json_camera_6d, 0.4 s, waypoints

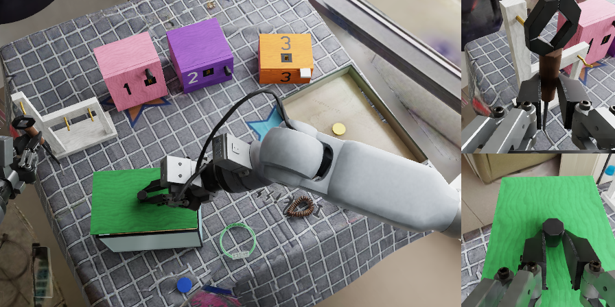R -154 78 850, -84 26 48, -5 -91 41, 18. L -362 -34 865, 11 -62 77, 99 11 -5, 16. Camera 987, 0 -40 -92
{"right": {"position": [-0.154, 0.078, 0.850], "rotation": [-0.543, -0.315, -0.778, -0.054, -0.912, 0.407], "gripper": 0.018}, "left": {"position": [-0.362, -0.034, 0.865], "rotation": [0.054, -0.775, -0.630, 0.992, 0.112, -0.053], "gripper": 0.016}}

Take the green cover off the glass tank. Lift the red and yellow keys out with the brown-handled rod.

{"right": {"position": [-0.154, 0.077, 0.850], "rotation": [-0.543, -0.315, -0.778, -0.053, -0.912, 0.406], "gripper": 0.005}, "left": {"position": [-0.355, -0.033, 0.842], "rotation": [0.059, -0.773, -0.632, 0.992, 0.116, -0.051], "gripper": 0.002}}
